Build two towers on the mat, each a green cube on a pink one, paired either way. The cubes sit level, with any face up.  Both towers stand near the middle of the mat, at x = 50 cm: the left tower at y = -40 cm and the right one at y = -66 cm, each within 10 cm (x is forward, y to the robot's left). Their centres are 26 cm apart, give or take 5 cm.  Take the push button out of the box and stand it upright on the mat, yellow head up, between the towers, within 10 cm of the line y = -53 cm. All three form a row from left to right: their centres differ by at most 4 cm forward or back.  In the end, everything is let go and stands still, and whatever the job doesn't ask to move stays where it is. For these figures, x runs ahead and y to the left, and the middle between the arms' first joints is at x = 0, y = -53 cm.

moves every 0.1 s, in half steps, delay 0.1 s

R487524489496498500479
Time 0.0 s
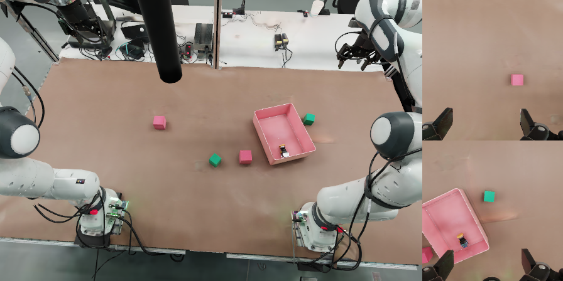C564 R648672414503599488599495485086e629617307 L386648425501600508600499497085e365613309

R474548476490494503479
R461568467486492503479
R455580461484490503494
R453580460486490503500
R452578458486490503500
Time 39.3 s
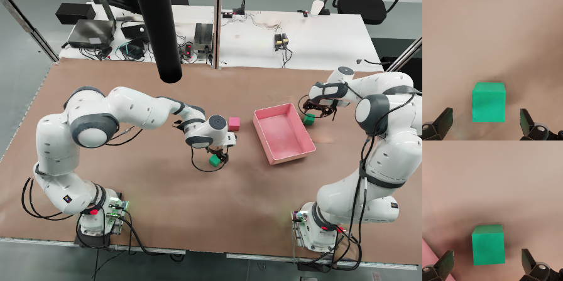C564 R651770421500600500595500469086e634631331 L505771354500600499576500436085e409637336

R505568510 L510564501
R505560512 L510558505
R505552514 L511552509
R505538514 L513538509
R505524516 L515526509
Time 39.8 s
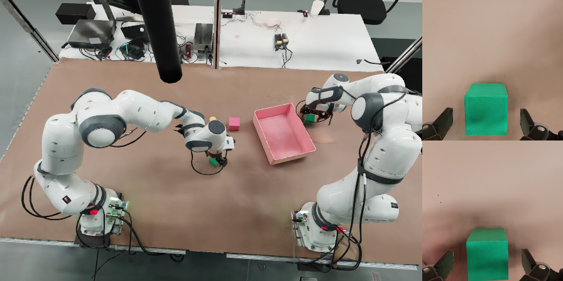C564 R650780420500600500596500471086e635634335 L504780353500600498576499435085e412641338

R505516518500498498460 L515518509504502500460
R505512518500498498460 L517514511504502500460
R505512518500498498460 L515512509504500500460
R505514516500498498460 L510510505502498500460
R505514514500498498460 L506508500500498500460
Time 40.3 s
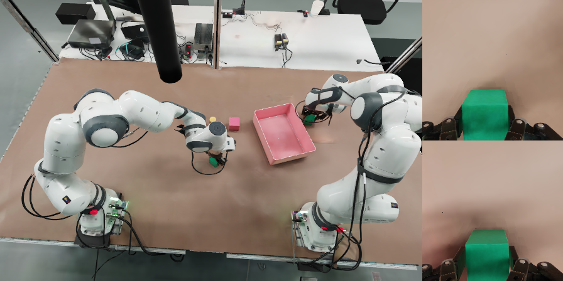C564 R650780421500600500596500471050e635635336 L505782354500600500575500434047e413642338

R505514510500498498460 L502504498500498500460
R504512506498498498460 L500502498500498500460
R504510504498500498460 L500502496500498500460
R504508502498500498460
R504510502 L498502498
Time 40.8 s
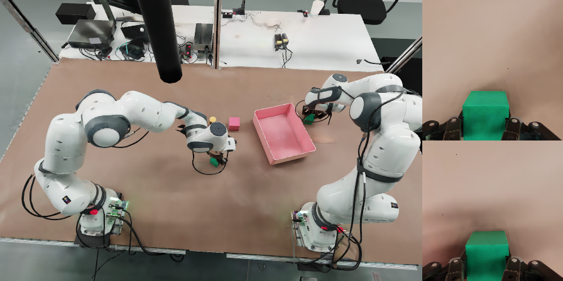C564 R651781422500600500596500472042e635636337 L506782355500600500576500435043e414643339

R504508500 L498502498
R504508500 L498500498
R504508500 L498500498
R504474500 L496480498
R504440500 L496458498
R498396496498496498490 L491432509498494500490
R493354489498494498490 L482406522498486500490
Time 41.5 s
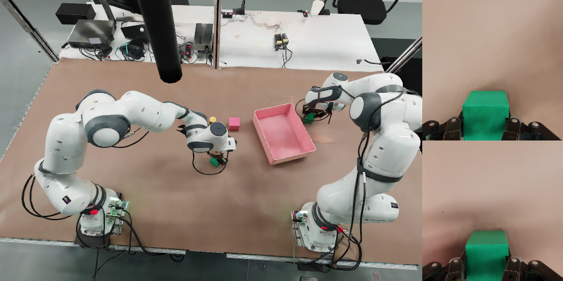C564 R651779424500600501596500472042e635635336 L507782354501600500576499435043e413643339

R480346481498494498490 L469402537500482502490
R468354474498494498490 L457406546500480502490
R461372469496494498490 L452418546500480502490
R467414467496496498490 L456440528498484502490
R457434465 L452450526496484502490
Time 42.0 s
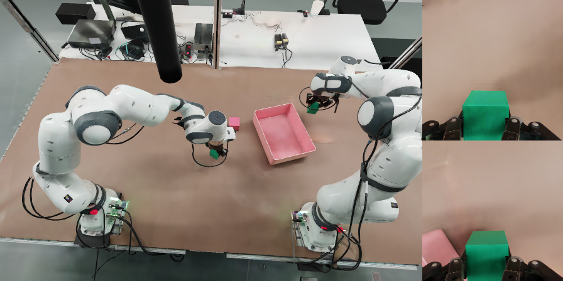C564 R647755426499600501597501475042e632627326 L505770363501600501582499442043e408638338

R445442464496498496490 L450456528496484502490
R431438463496498496490 L447454534496482502490
R443446466 L452458528498486502490
R437452465 L450458530498484502490
R433460461498500496490 L448458532498484502490
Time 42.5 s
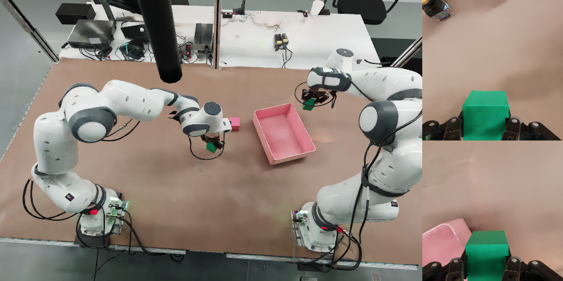C564 R636746425499600501598502479042e629623321 L501767370501600500586499449043e405636339

R421466460 L445458539498482502490
R437472463 L450462532498486502490
R433478463496502494490 L449462534498484502490
R431482463498500494490 L447464534498484502490
R421486462 L445464541498482502490
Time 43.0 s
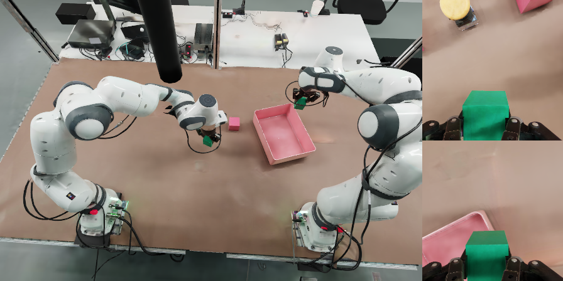C564 R622743424498600501598502481042e626622318 L496765379501600500590499457043e402635341

R439488465 L452466530498484502490
R437488465498502494490 L450466532498484502490
R435488467498502494490 L453464534498482502490
R423490468498500494490 L449464540498482502490
R439490471 L456464532498484500490
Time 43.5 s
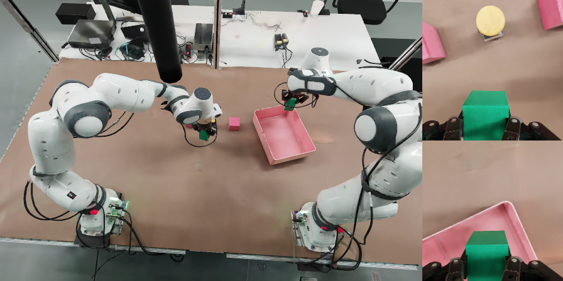C564 R607744422498600500599502483042e623622317 L491764387501600501594500465043e400634342

R437490471 L457464534498484500490
R436492473500502494490 L457464538498484500490
R426494474500500494490 L455464544498482500490
R440494479 L463464533496484500490
R436496481 L463464535496484500490
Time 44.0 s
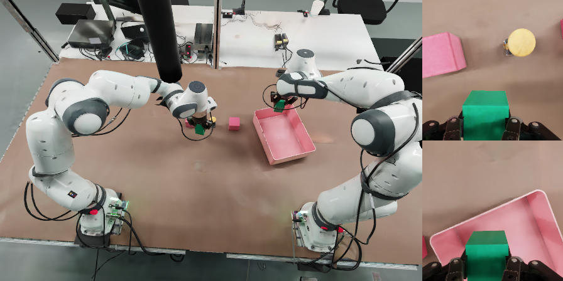C564 R592743419498600500599502486042e619622317 L485763396500600501596500474043e397634343

R433498485500502496490 L463466537496482500490
R423500488 L461466543498482500490
R439500493500502496490 L467468533498484500490
R433502493500500494490 L467470535496484500490
R429502494 L467472537496484500490
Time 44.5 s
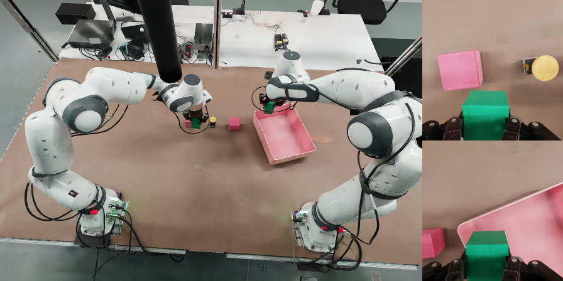C564 R578744417498600500599502488042e616622318 L479762405500600502598500483043e396634345

R419502492500500494490 L463474545496482498490
R435502493 L471478534496484498490
R435502493 L472484532496488498490
R433504493498502494490 L476488532494490498490
R423506492498500494490 L479492534494490498490
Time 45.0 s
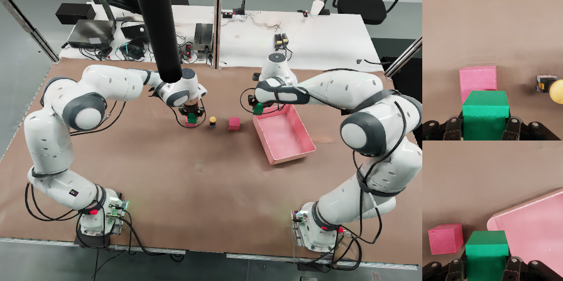C564 R563745416498600501600502490042e612624321 L474761413500600502600501490043e394634346

R437504493498500494490 L484492527494492498490
R435512493498500494490 L490498521494496498490
R433518493498502494490 L495504512494498498490
R425522492498502494490 L497508508
R441518493500502494490 L496504506
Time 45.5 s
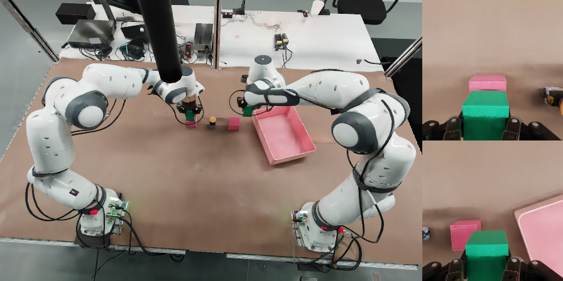C564 R549747415498600500600503493042e608628324 L471763417499600502600501494043e394636348

R447530494500502494490 L498498506
R458538497500502494490 L498490504
R462542499500502494490 L500486504
R464540501 L500484504
R470530502 L500484504
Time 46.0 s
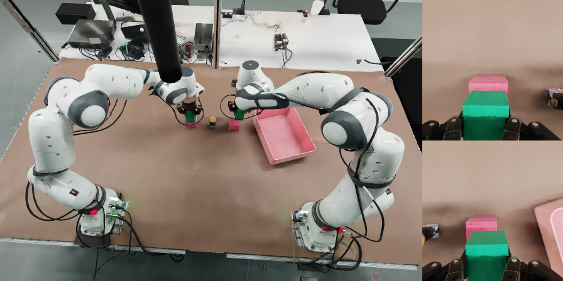C564 R539754413499600499600501495042e603633329 L471765418499600501600501494043e394637350

R482526505 L498486502
R490522505504504496490 L496488498
R498518506504504496490 L496492496
R500516504504504496490 L496492494
R500516504504504496490 L496492494
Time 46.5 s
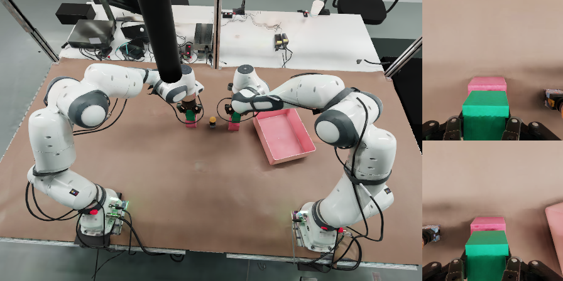C564 R536760413499600498600501495042e601636332 L471764419500600499600500494043e394637350

R500516504506504496490 L496494496
R500516504506504496490 L498494496
R500512504504504496490 L498496496
R502506502504504496490 L498498496
R502500504504504496490 L498500496
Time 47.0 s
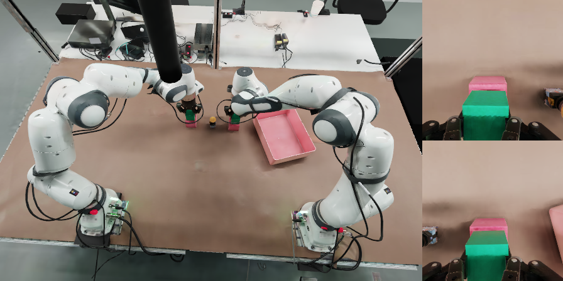C564 R535763413499600498600501495042e601638334 L471763419500600499600500494043e394637349

R502496504506504496490 L498500496
R502496504506504496490 L498502496
R502496504506504496490 L498502496
R504496502
R504496502
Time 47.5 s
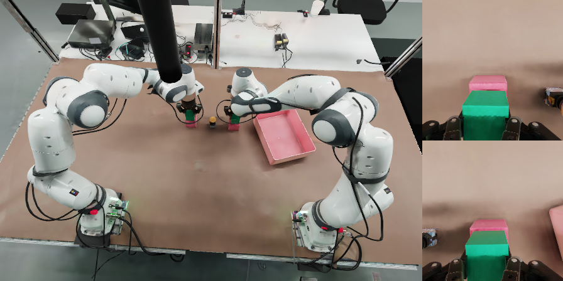C564 R535764414500600499600500494042e600638334 L471763418500600499600500494043e394637349

R504496500
R504496500
R504494500
R504494498
R504496498
R502496496
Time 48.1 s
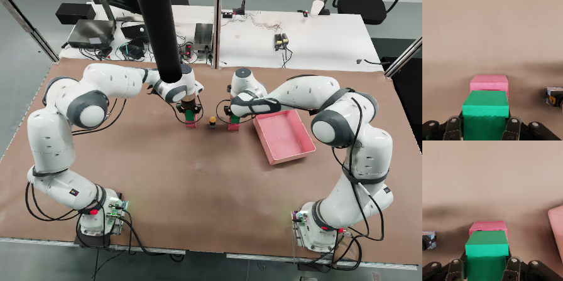C564 R535763414501600500600499493042e600638333 L470763418500600499600500494043e394637349

R504498496
R504500496
R504502494
R504502494
R504500496
hold
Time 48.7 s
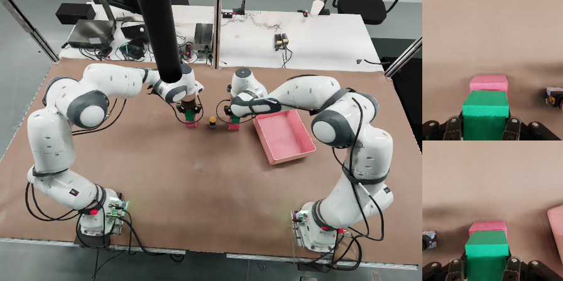C564 R535763414501600500600499493042e600638333 L470763418500600499600500494043e394637349

hold
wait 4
R496508500 L502506506
R492516499 L505514510
R488522499 L507520513
R484526499 L511526517
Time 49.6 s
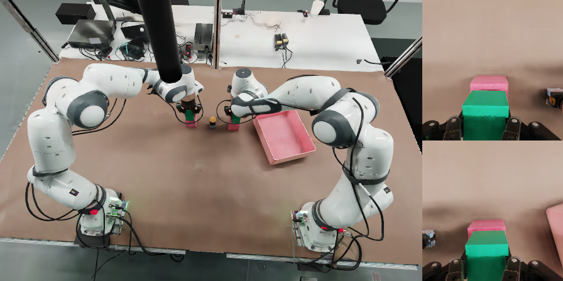C564 R536763413501600500600499494042e600637333 L470763418500600500600500494043e394637349

R484524501 L511524515
R484520505 L513522513
R487518507500500502523 L513518513500500498522
R487516509500500502523 L513516513500500498522
R487514509500500502523 L513514513500500500522
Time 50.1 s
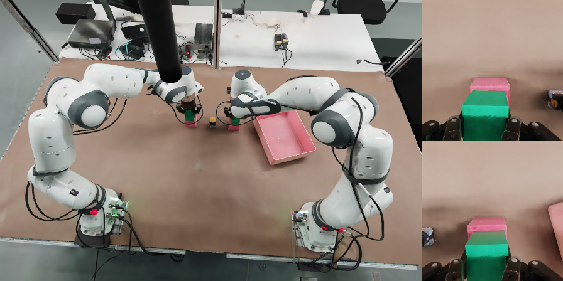C564 R535765412501600499600499494045e599638333 L470765419500600500600500494046e394637350

R487514509500500502517 L511512511500500500514
R489514509500500502505 L509510509
R489510509 L507506507
R491504509 L502502504
R494500506
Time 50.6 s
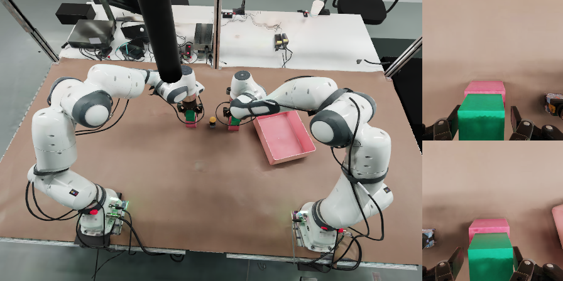C564 R534767413500600500600500494065e599639334 L472767420501600499600499494064e395639351

R496498504 L496496500
L494496498
R502498498 L494496498
R504498496 L494496498
R504472494500500498521 L492470497500502502522
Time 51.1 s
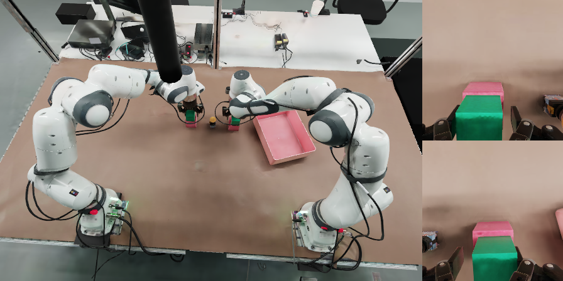C564 R533767414500600500600500494065e599639335 L472767421501600500600499494064e395639351

R506448494500500498521 L492446495500500502522
R513412483500500498521 L485410485500500502521
R522382468498500498509 L476382474500500500507
R532366451 L465366459
R539362435 L455364443
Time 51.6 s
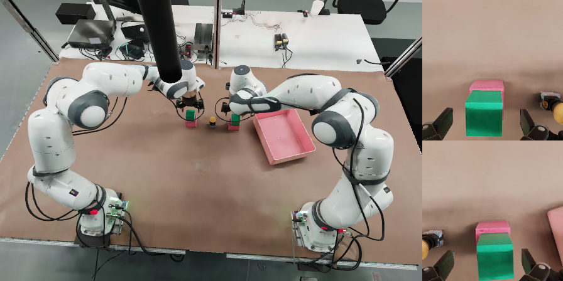C564 R534757415501600502600499494086e600636331 L472757421499600501600501494085e394636348

R546374422 L446378432
R549388416494500504500 L442390428
R541428431494500504500 L453430442496502496500
R530460445494498504500 L466462455496502496500
R519488460494498504500 L479490466494502496500
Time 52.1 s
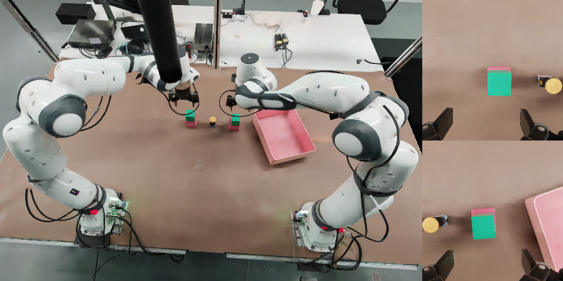C564 R539736408502600503600498493086e605625319 L465736415498600502600502495085e387625336

R510502469492498505500 L490504473494502494500
R506504473492498505500 L494504476494502494500
R504500478492498505500 L494502480494502494500
R505496482494498504500 L495498486496502494500
R505494488 L495494492
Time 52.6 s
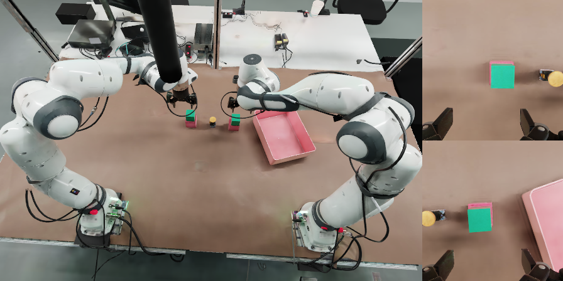C564 R540736405501600501600499493086e607623316 L464736412499600500600501494085e385623334

R503492490 L498492496
R502492494 L500494498
R500496496 L502498498
L502500500
L502502502
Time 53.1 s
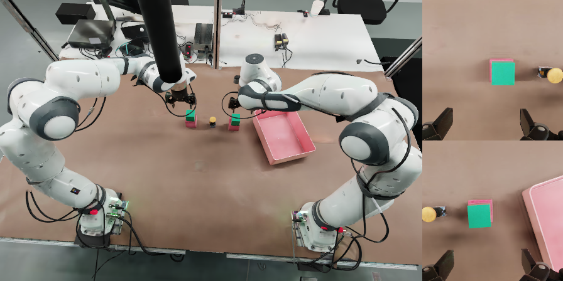C564 R541735403500600500600500494086e607623315 L463735411501600499600499493085e384622333

L502502502
L502502504
L502502504
L502502502
L502502502
L502502502
L502502502
L502502502
L502502502
L502502502
L502502502
L502502502
L502502502
L502502502
L502502502
L502502502
L502502502
L502502502
L502502502
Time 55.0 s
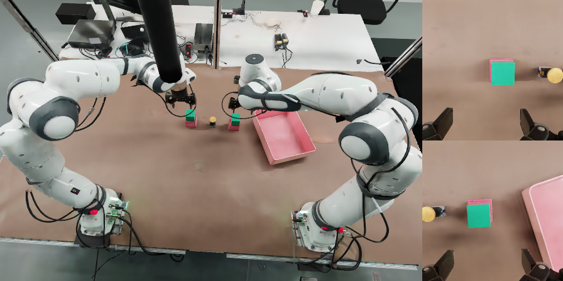C564 R541735403500600499600500494086e607623315 L463735411501600500600499493085e384622333

L502502502
L504500502
hold
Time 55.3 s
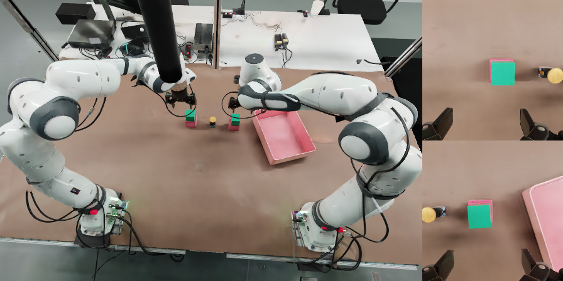C564 R541735403500600500600500494086e607623315 L463735411501600499600499494085e384622333

done
